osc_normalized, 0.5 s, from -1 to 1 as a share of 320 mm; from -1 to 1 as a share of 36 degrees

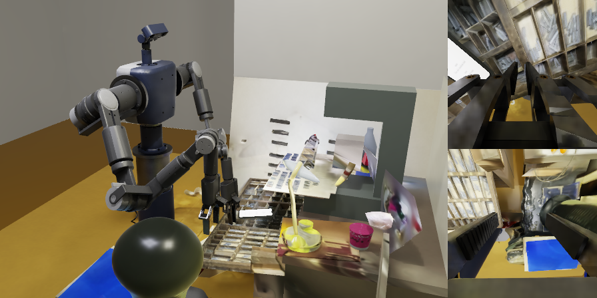R 464 -426 -17, 1 -2 -100, -3 -100 2, 75. L 405 -23 -212, 10 1 -99, -41 -91 -5, 14. Camera 944 -1615 747, -32 88 -34, 94 34 0

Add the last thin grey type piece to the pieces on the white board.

[0.000, 0.000, 0.000, 0.000, 0.000, 0.000, -1.00, -0.006, -0.004, -0.015, -0.004, 0.002, -0.003, 0.63]
